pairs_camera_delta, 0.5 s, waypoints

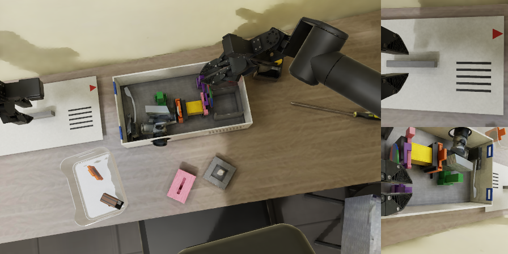R 42 -147 942, -69 25 68, -18 -97 17, 16. L -457 -42 921, 2 16 99, 16 97 -16, 32. Camera 990, 0 -17 -99

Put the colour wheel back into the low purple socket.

R: position x=-1 y=+2 z=+1 rotation rx=+0.1 ry=+0.1 rz=+0.0 grip=+15 | L: position x=+0 y=+0 z=+0 grip=+1
